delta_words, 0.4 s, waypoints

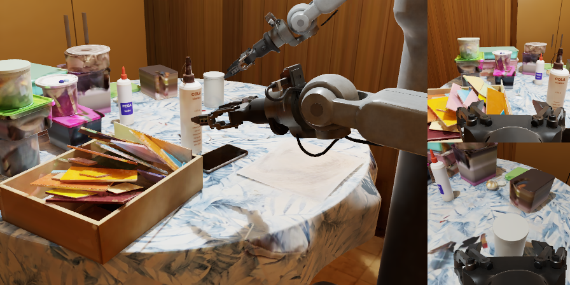R 45 420 1565, -78 62 12, 15 -1 99, 89. L -13 334 926, -74 26 62, 64 -1 77, 89. Camera 539, 0 40 92, 100 0 0

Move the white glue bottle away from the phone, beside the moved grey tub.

R right 8 up 40 near 150 ccw 4 tipleft 4 open 1
